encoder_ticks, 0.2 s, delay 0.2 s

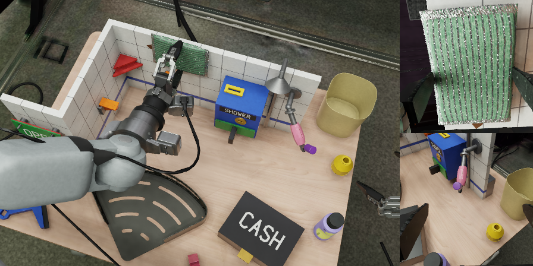R joints -67 30 27 116 43 -29 -36, 454 -143 252, 50 71 -50, 82 -57 0, 100. L joints 3 -23 71 -107 -4 36 -36, 596 300 218, 99 0 -15, -15 -2 -99, 80. Camera 83 78 994, 41 14 -90, 32 -95 0
1285,2387,2351,3371,2536,1722,1639,100,2084,1791,2859,833,2003,2458,1635,80

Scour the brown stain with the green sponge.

1285,2387,2351,3371,2536,1722,1639,100,2077,1847,2865,868,2018,2376,1646,60
